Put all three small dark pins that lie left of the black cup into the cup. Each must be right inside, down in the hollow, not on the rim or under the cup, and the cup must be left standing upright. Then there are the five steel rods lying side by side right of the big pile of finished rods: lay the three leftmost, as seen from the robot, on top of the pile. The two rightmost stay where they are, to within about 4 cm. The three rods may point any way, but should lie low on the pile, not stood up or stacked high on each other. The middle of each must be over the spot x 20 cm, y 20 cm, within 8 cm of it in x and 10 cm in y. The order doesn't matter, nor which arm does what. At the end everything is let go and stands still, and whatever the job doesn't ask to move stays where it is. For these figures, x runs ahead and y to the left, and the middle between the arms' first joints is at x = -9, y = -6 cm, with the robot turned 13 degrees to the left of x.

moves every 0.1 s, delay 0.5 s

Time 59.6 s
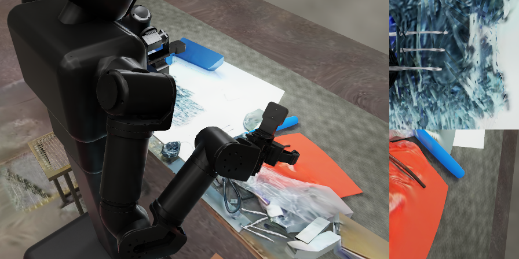C545 R563691424547559566581501442094e468677349 L468725523500600500564500424004e396628546

hold
L500501500500500500514
L500501500500500500513
L500501500500500500511
L500500500500500500505
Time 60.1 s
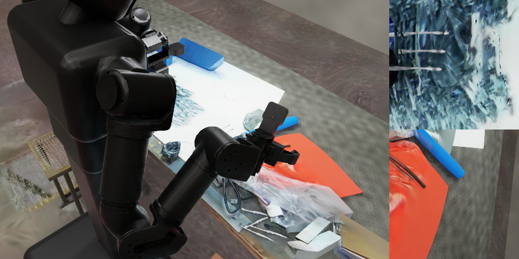C545 R563691424547559566581501442094e468677349 L467727523500600500564500424004e396629546

hold
hold
hold
hold
L500476500500500500523
L500452500500500500523
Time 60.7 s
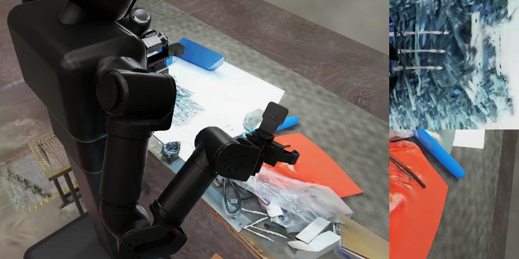C545 R563691424547559566581501442094e468677349 L467727523500600500564500424016e395629546

L504438502501500498540
L504439502501500498540
L503463501501501499540
L503486501501501499538
L500498499500500500526
L500499499500500500515
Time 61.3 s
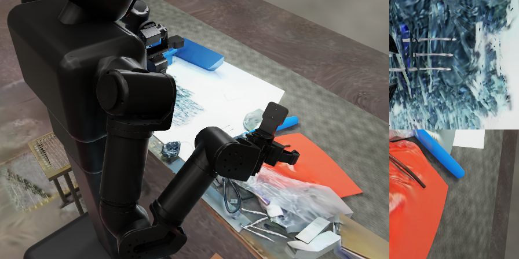C545 R563691424547559566581501442094e468677349 L466716523499600499565500424037e393626547

L500499500500500500506
hold
hold
hold
hold
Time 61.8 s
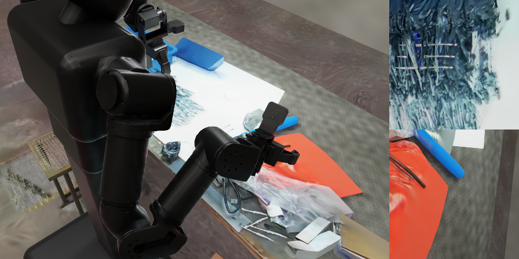C545 R563691424547559566581501442094e468677349 L467704523500600500565500424092e391621547

hold
hold
hold
hold
hold
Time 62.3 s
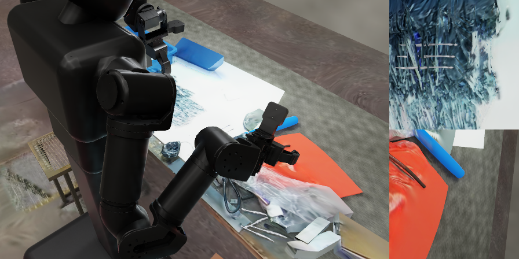C545 R563691424547559566581501442094e468677349 L467704523500600500565500424095e391621547

hold
hold
hold
hold
hold
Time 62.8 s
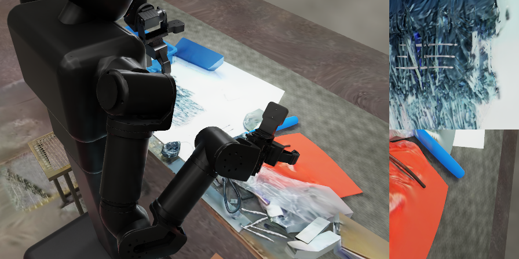C545 R563691424547559566581501442094e468677349 L467704523500600500565500424095e391621547

done
